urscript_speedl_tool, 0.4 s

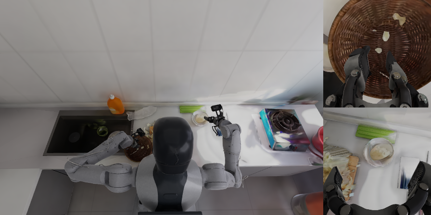R 382 1087 610, -21 59 78, 97 2 25, 121. L -193 1293 454, 27 94 20, 65 -2 -76, 26. Camera 1379, 0 85 53, 100 0 0

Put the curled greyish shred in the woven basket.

speedl(in_tool([0.000, 0.000, 0.000, 0.00, 0.00, 0.00]), a=5) # right
rq_move(0) # right
speedl(in_tool([0.234, -0.124, 0.020, -0.38, 0.08, 0.98]), a=5) # left
rq_move(183) # left
